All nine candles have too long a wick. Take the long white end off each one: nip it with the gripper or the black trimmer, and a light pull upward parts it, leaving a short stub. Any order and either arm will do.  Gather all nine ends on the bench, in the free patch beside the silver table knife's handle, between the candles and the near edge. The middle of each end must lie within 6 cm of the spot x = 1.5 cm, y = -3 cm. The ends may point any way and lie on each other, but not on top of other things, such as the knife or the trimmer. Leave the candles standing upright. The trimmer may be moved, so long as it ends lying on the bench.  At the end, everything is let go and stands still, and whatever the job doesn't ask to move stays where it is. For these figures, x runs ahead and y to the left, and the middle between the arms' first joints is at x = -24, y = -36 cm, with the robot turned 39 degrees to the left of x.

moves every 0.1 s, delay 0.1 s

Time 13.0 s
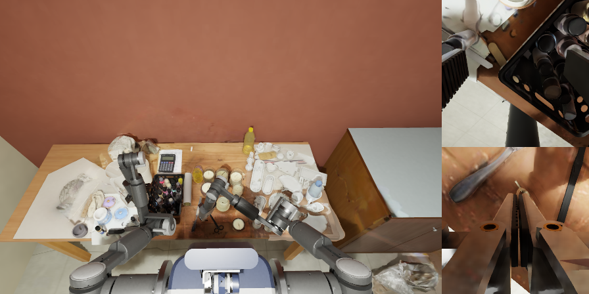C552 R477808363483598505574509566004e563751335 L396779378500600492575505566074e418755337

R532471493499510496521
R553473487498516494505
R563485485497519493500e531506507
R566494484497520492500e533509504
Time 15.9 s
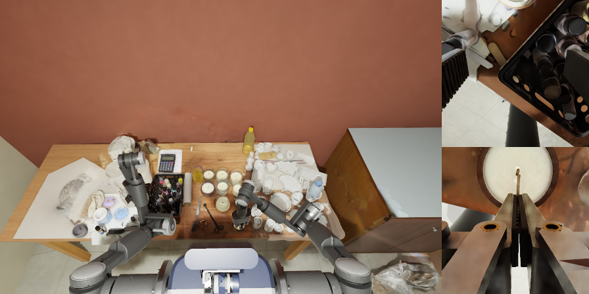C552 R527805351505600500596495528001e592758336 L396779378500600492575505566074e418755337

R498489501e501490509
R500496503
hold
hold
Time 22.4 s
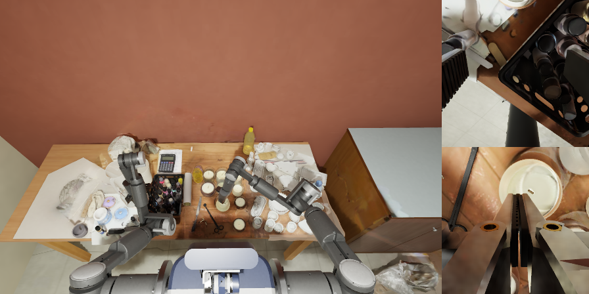C552 R499794381488599511561499579001e583736350 L396779378500600492575505566074e418755337

R444521466503511505500
R454532470502509505500
R462539475502507504500
R479534483501504502500
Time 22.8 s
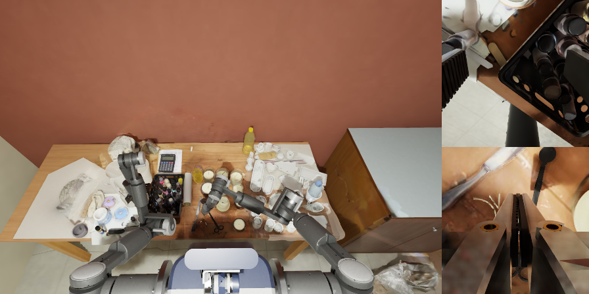C552 R478804370483597519574500568001e570744343 L396779378500600492575505566074e418755337

R493527491
R498515496
R500505498
hold
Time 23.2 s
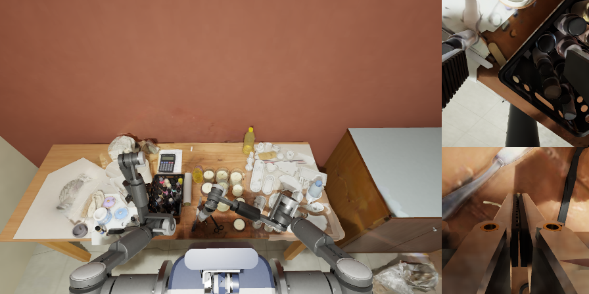C552 R475814367483597519575501566001e567748338 L396779378500600492575505566074e418755337

hold
hold
R502488503500500500526
R504476505500501500526
R513466520502503501521
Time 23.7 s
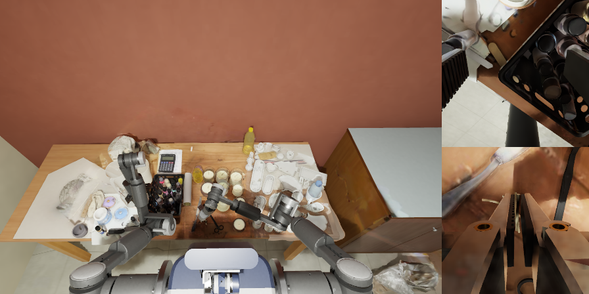C552 R476811367483597519576500566014e568747339 L396779378500600492575505566074e418755337

R522460533504504502505
R530463542505505502500
R534469547506506502500
R537475549506507503500
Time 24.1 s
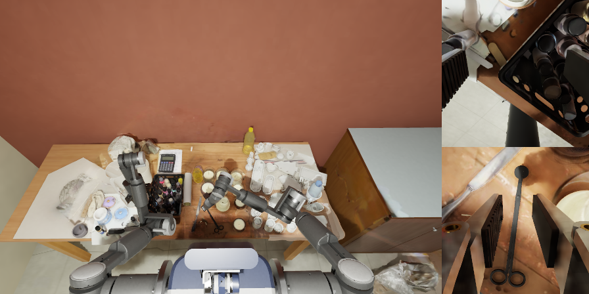C552 R483796380481595525579499561025e574742345 L396779378500600492575505566074e418755337

R538479550505506503500
R537485548504505502500
R535489545503505501500
R527496533502503500500
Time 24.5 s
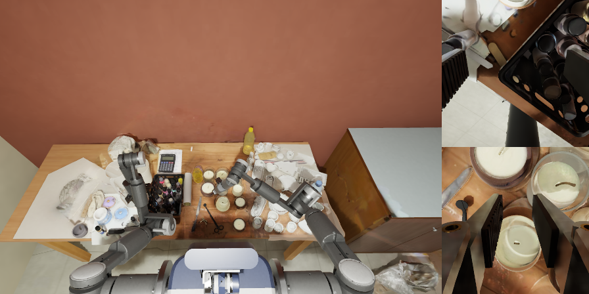C552 R498788400480592533584499555025e586738350 L396779378500600492575505566074e418755337

R519501523
R510501511
R503500503
hold
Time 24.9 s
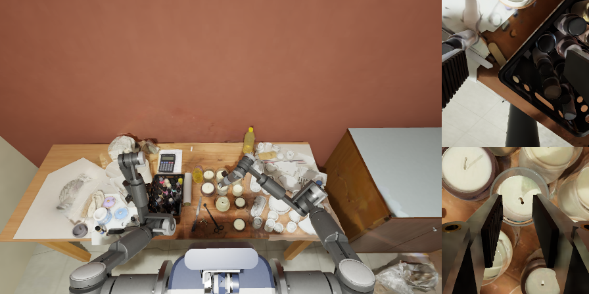C552 R504787408480592535585498553025e591737351 L396779378500600492575505566074e418755337

hold
R501509503
R502518507500498500500
R501520505
R501519503
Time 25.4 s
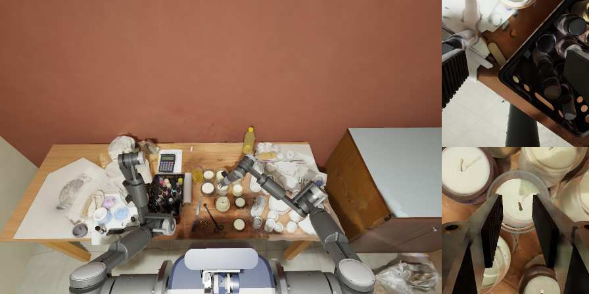C552 R504791410479592534584498555025e592738351 L396779378500600492575505566074e418755337

R500511501
R501503499
hold
hold
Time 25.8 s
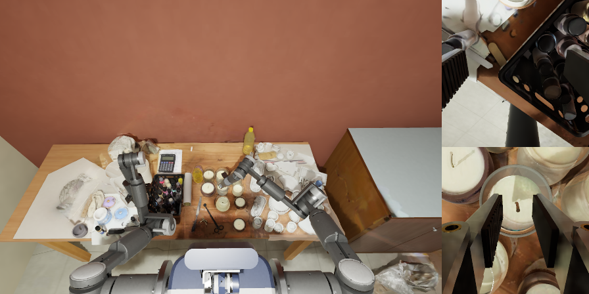C552 R504795411479592534584499555025e592740350 L396779378500600492575505566074e418755337

R500501500500499500475
R499501501500499500475
R500501501500500500486
hold
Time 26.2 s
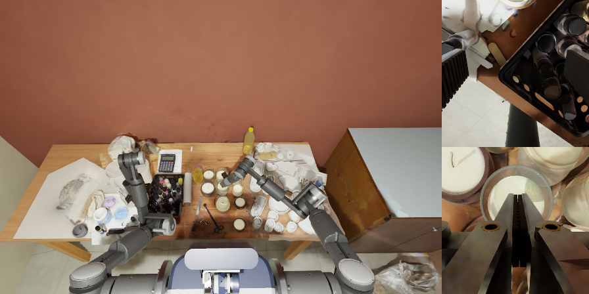C552 R504795411479592534583498555000e592740350 L396779378500600492575505566074e418755337

R500494500
R500489499
R500484500
R500481501
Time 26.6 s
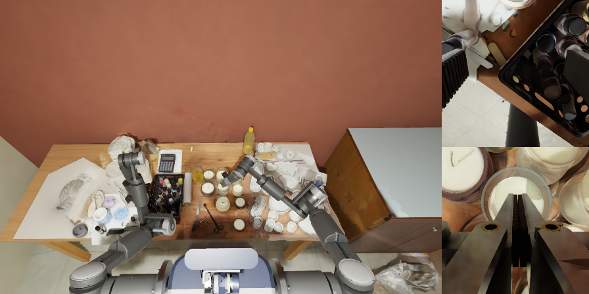C552 R505793411480592534583498555001e592739350 L396779378500600492575505566074e418755337

R499488501
R499496501
hold
hold
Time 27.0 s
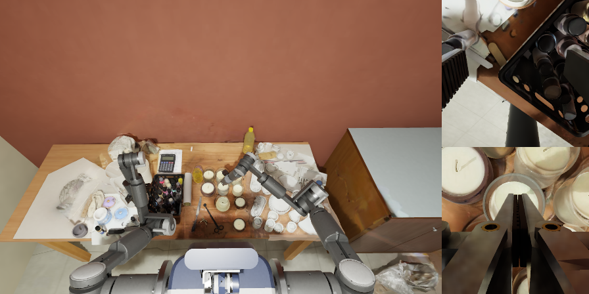C552 R505789411480592534583498555001e592737351 L396779378500600492575505566074e418755337

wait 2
R494496491
R487493481500499501500
R475498466503497503500
R467504454504496504500
R464512448504494504500
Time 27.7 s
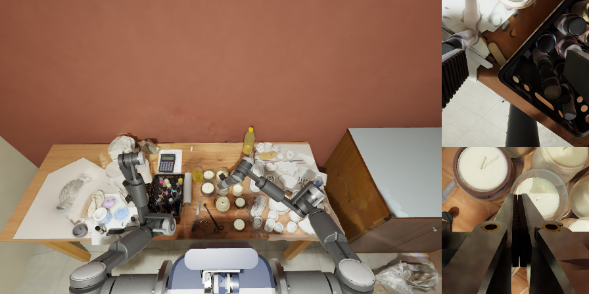C552 R498787401477590536583499556001e590740350 L396779378500600492575505566074e418755337

R463516448505494505500
R465523448505494505500
R466528449505494505500
R471534456503495504500
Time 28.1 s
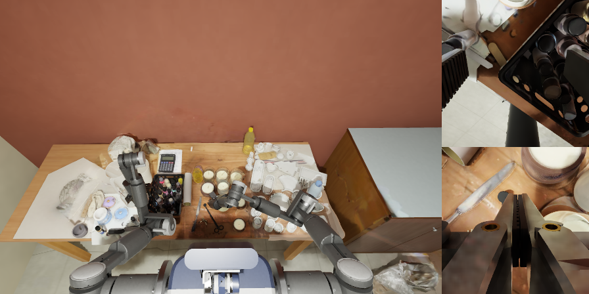C552 R484795381468585542578500562001e587750342 L396779378500600492575505566074e418755337

R477538463502496503500
R487533476
R495527487
R498515495
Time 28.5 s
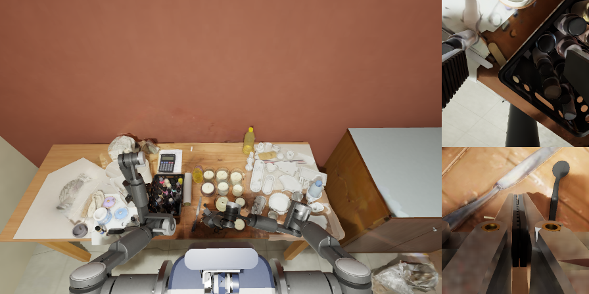C552 R475808369462582543575501566001e586759335 L396779378500600492575505566074e418755337

R500505498
R500500499
hold
hold
R503489503500500500526
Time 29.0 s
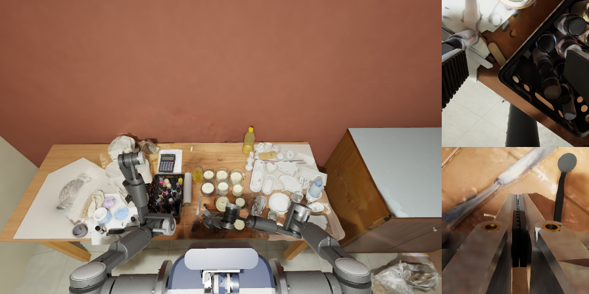C552 R475810368462582543575501566001e586759334 L396779378500600492575505566074e418755337

R506478507500500500526
R517470522499500499521
R528466534498500499505
R536469543497501498500
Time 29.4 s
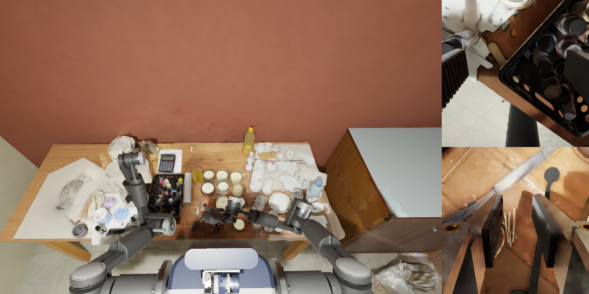C552 R479801372462584540575502566025e588755338 L396779378500600492575505566074e418755337

R540474547497501498500
R540477549496501498500
R543481549496501497500e526474517
R542483549496502498500
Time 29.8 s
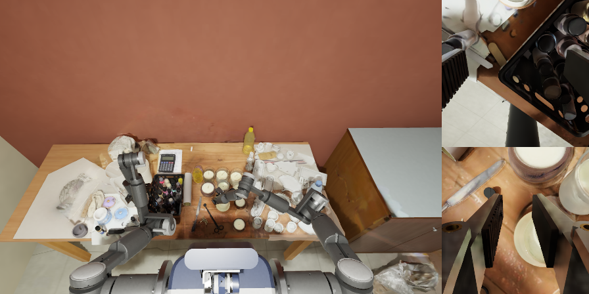C552 R494790390465587534574504567025e598745346 L396779378500600492575505566074e418755337

R543486549496502498500
R544489549496502498500
R543491549496502498500
R540497546497501498500
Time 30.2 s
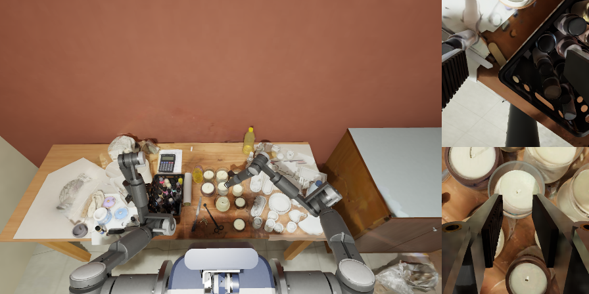C552 R511786410468590529575506566025e606737351 L396779378500600492575505566074e418755337

R538501542498501499500
R528505530
R518507519e500502499
R509505508e498504499
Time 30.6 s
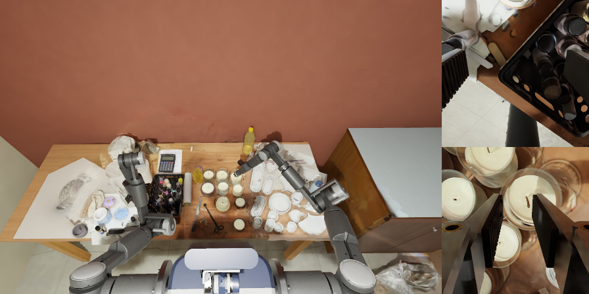C552 R525786425469591527576506565025e610732353 L396779378500600492575505566074e418755337

R502502502
hold
hold
R499509499
R498519499
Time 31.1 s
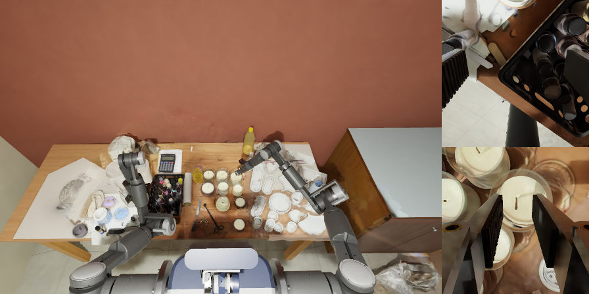C552 R526787426469591527576507565025e610734352 L396779378500600492575505566074e418755337

R498521499
R498519499
R499510499
R500503499
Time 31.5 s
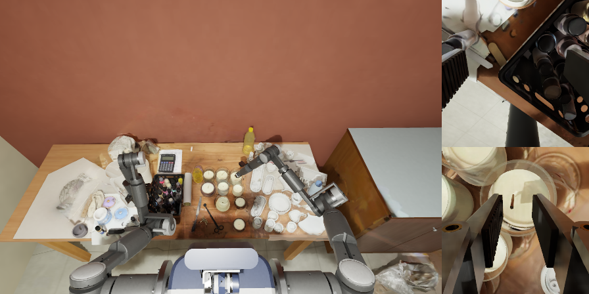C552 R526795427469591527576507564025e610737351 L396779378500600492575505566074e418755337

hold
hold
R498500500500500500476
R496500499500500499476
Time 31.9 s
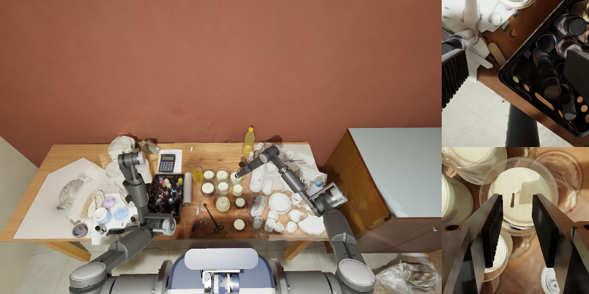C552 R526795427470591527576507564020e610737351 L396779378500600492575505566074e418755337

R496500499500500500486
hold
R500494500
R500488500
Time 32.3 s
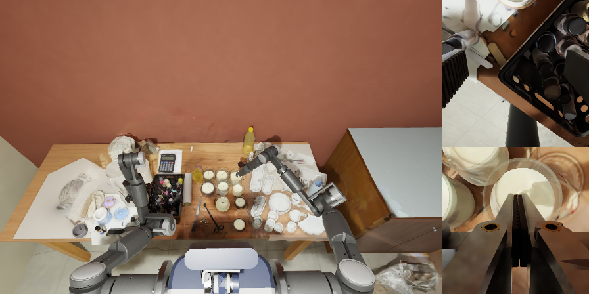C552 R525795426470592527576506565001e609736351 L396779378500600492575505566074e418755337

R500483501
R500481501
R500488501
R500496501
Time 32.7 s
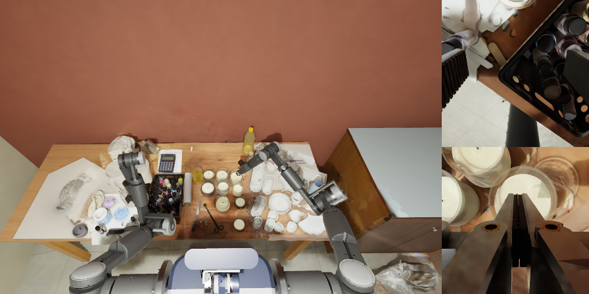C552 R525790426470592526576506565001e609734352 L396779378500600492575505566074e418755337

hold
hold
R490496489
R481493478
R468497464501501501500
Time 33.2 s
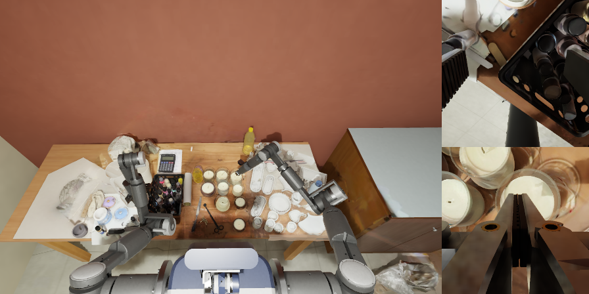C552 R523787424470592527577507564001e608734352 L396779378500600492575505566074e418755337

R458502452501502502500
R454508446502502502500
R454510446502503502500
R454514445502502503500e471529484
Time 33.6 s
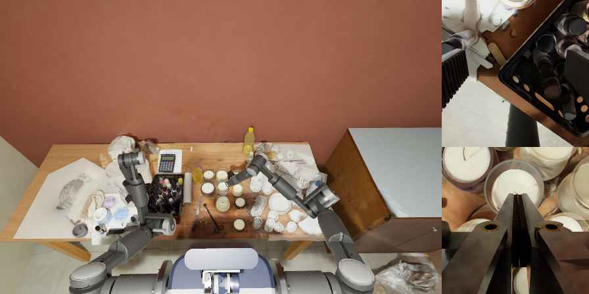C552 R507788405469590531580507559001e602741349 L396779378500600492575505566074e418755337

R453516445502502503500e468530481
R453520445501503503500
R454523447502502503500
R459530450501501502500
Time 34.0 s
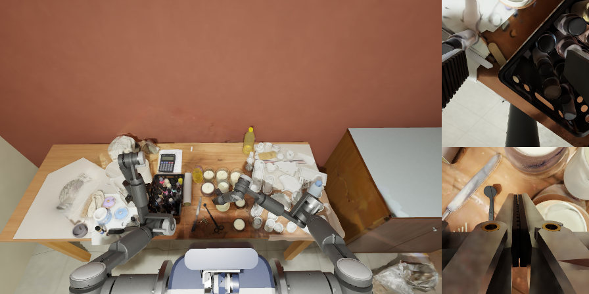C552 R489796384468588536583508555001e590752342 L396779378500600492575505566074e418755337

R464535454500501501500
R476531469
R487527482
R495515493
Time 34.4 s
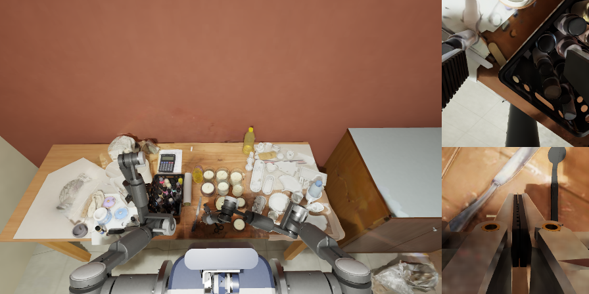C552 R476808368467587537584509554001e581760333 L396779378500600492575505566074e418755337

R500505497
hold
hold
R501486505499501501526
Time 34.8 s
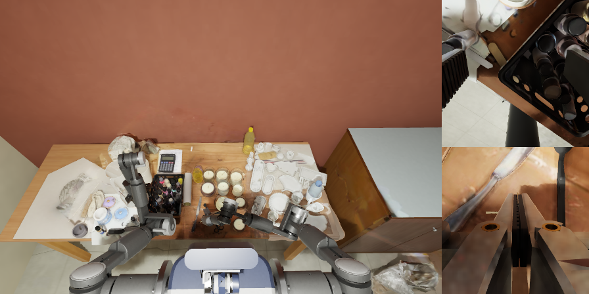C552 R476811367467587537584509554001e581760332 L396779378500600492575505566074e418755337

R502472509497502502526
R505464532492505504521
R508461551486507506505
R513469565483510507500
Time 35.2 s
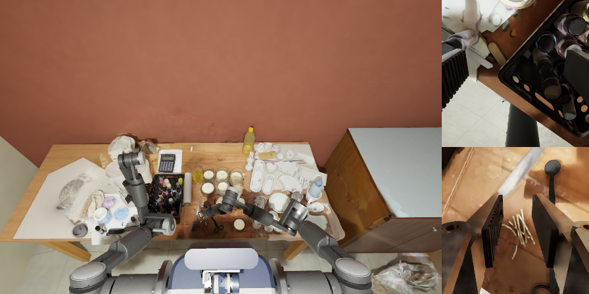C552 R476800374464589529585518549025e580755337 L396779378500600492575505566074e418755337

R514478570482511508500
R514489568484509506500
R514496565486508505500
R510505546492506503500
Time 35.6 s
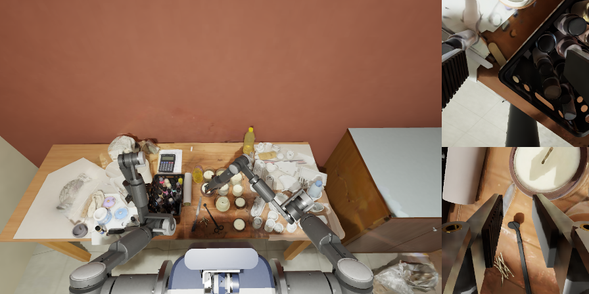C552 R482794402459591511588536531025e578744346 L396779378500600492575505566074e418755337

R506511529497503501500
R501507512
R500501502
hold
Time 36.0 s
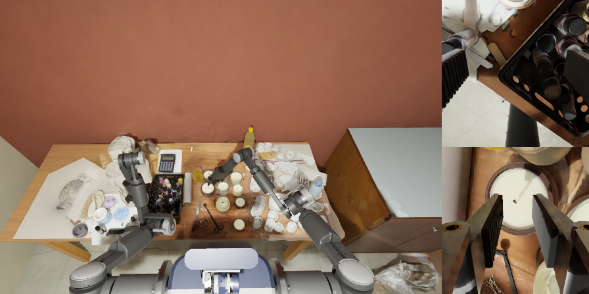C552 R485797413458590508589539525025e575737349 L396779378500600492575505566074e418755337

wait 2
R495508499
R490516497
R490518497
R493517498
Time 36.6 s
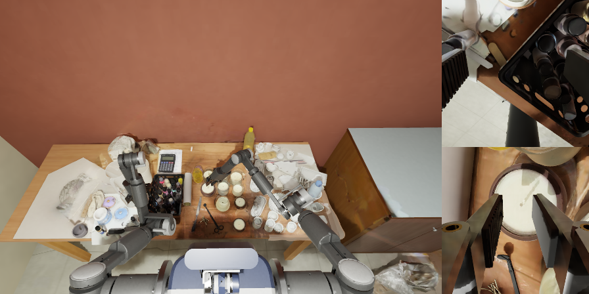C552 R482800413457590508588540525025e573738348 L396779378500600492575505566074e418755337

R497510498
R499503498
hold
hold
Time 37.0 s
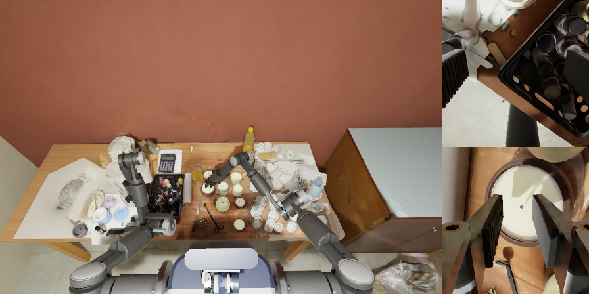C552 R481803413457590508588540525025e572739347 L396779378500600492575505566074e418755337

R501502501500500500476
R503502502500500500476
R502502501500500500487
hold
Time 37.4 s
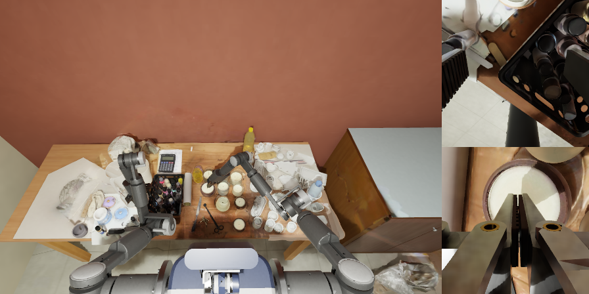C552 R481803413457590508588540525001e572739347 L396779378500600492575505566074e418755337

R500494500
R500488500
R500484501
R500481501
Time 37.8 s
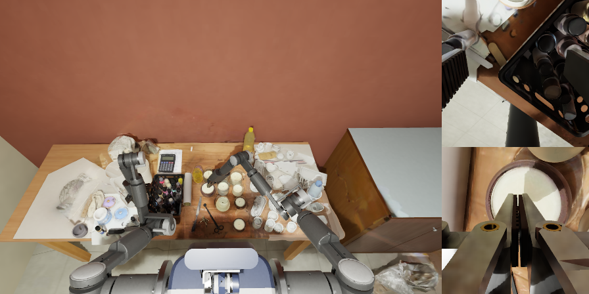C552 R481801412458590508588539526001e572738348 L396779378500600492575505566074e418755337

R500489501
R500497501e504495503
Re504496503
R502500501
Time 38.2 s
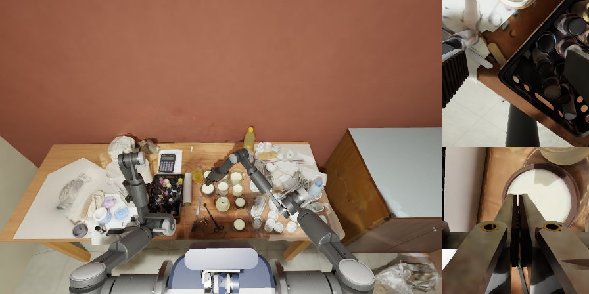C552 R479796412456590508588540527001e572736349 L396779378500600492575505566074e418755337

hold
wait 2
R498498486
R495498471501498500500
R491502452505493501500
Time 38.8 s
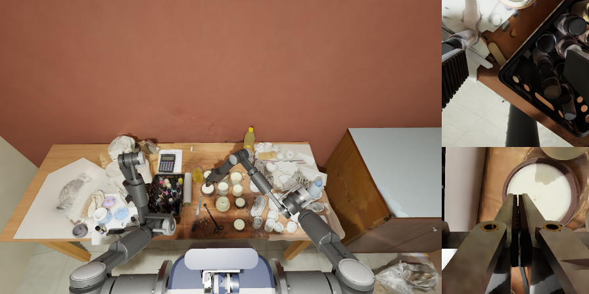C552 R479796408457590508588540526001e574738348 L396779378500600492575505566074e418755337

R490506438508491501500
R490513432509489500500
R490517432510487500500
R491526438508489501500
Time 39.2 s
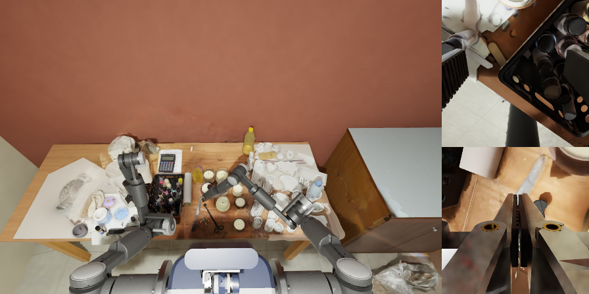C552 R475798383454588513583537543001e582752340 L396779378500600492575505566074e418755337

R492534445506491501500
R495532465504495500500
R498529482
R500516493
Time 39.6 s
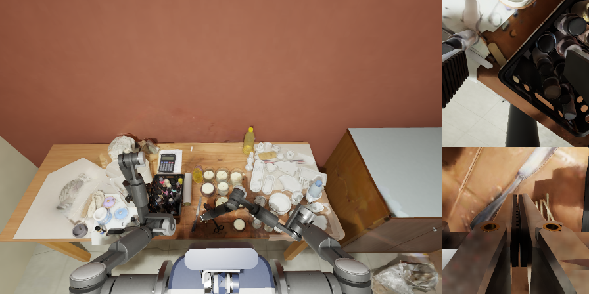C552 R472810365452586516577533554001e587762332 L396779378500600492575505566074e418755337

R501505497
hold
hold
R503487505500499500526
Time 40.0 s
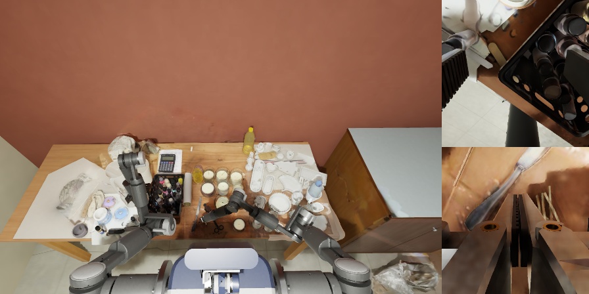C552 R472812364452586516577533554001e587763331 L396779378500600492575505566074e418755337

R505474510501498500526
R513466531503496501521
R521462546504495501505
R528467556504495501500
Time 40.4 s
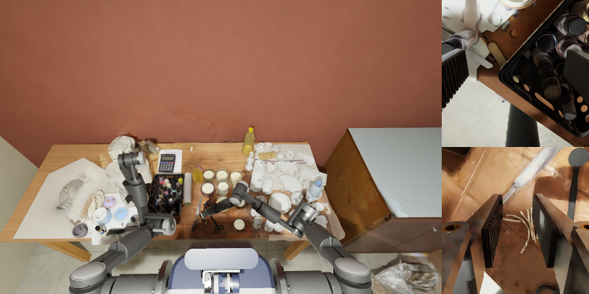C552 R476802372451586515574533559025e590758336 L396779378500600492575505566074e418755337

R529472560505493502500
R532478562506493502500
R532480562505493502500
R533484563505493501500e507482513
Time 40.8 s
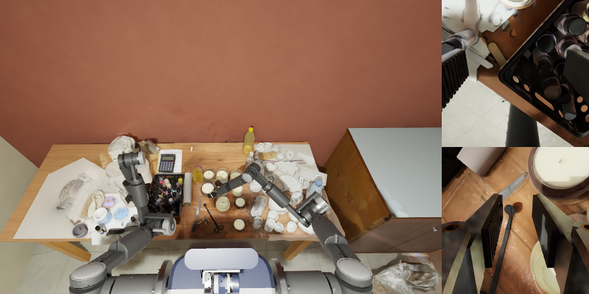C552 R487791396446583514565530570025e597749344 L396779378500600492575505566074e418755337

R532487563505494501500e502482512
R529494558503496502500
R529497556502496502500
R521503541
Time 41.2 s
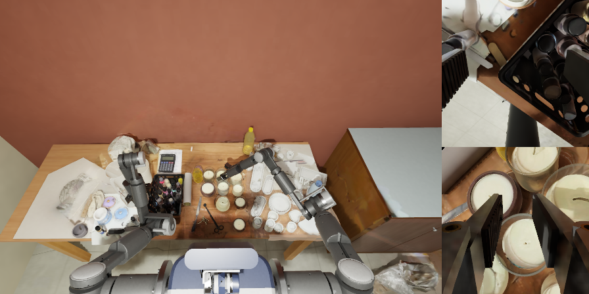C552 R500788421443581514556526579025e599741349 L396779378500600492575505566074e418755337

R514508528
R506505512
R501501502
hold
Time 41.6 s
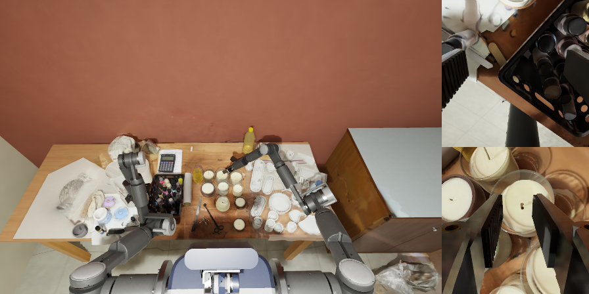C552 R507790432443581514556526578025e597736352 L396779378500600492575505566074e418755337

hold
R497508501500501500500
R496517502500502500500
R495518501
R495517500500501500500
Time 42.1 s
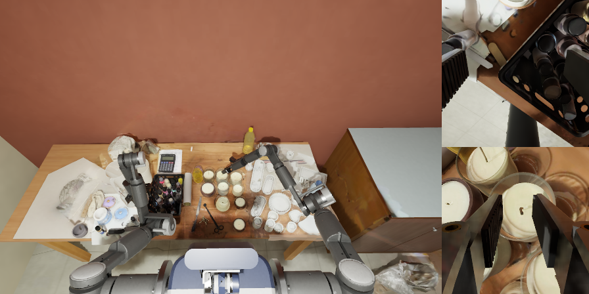C552 R505793432443580515557526578025e597737352 L396779378500600492575505566074e418755337

R497510500
R499503499
hold
hold
